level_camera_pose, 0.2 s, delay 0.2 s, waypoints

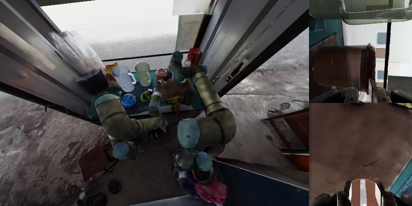R 96 685 594, -12 97 20, -84 0 -54, 40. L 22 667 562, 19 18 97, 3 -98 17, 18. Camera 1654, -5 89 44, 100 5 0
R524671399488597520416500446040 L506667391519518597503402517018

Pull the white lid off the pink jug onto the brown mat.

R526670397466578553416500446040 L506667391519518597504402517018
